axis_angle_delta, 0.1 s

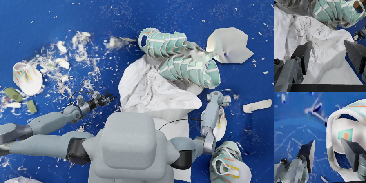R 397 -685 110, 7 -43 -90, -100 2 -8, 44. L 354 149 381, 53 -77 -35, -53 -63 57, 52. Camera -10 -21 1517, 33 1 -94, 5 -100 1

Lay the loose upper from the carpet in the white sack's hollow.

right position: -0.1 -0.8 -2.1; rotation: 0.53 0.74 -0.41 0.4; gripper: 4.5
left position: 0.0 0.0 0.0; gripper: 5.2
